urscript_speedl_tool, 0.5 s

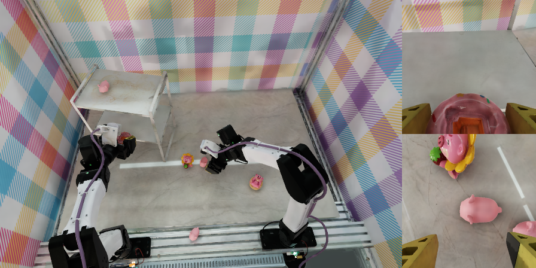R 39 921 482, -54 82 17, 30 1 95, 61. L -295 763 505, 24 37 90, 97 -3 -25, 62. Camera 977, 0 83 56, 100 0 0

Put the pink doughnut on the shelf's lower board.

speedl(in_tool([-0.001, 0.000, 0.000, 0.00, 0.00, 0.00]), a=5) # right
rq_move(89) # right
speedl(in_tool([-0.076, -0.007, 0.057, 0.02, -0.01, 0.00]), a=5) # left
rq_move(114) # left
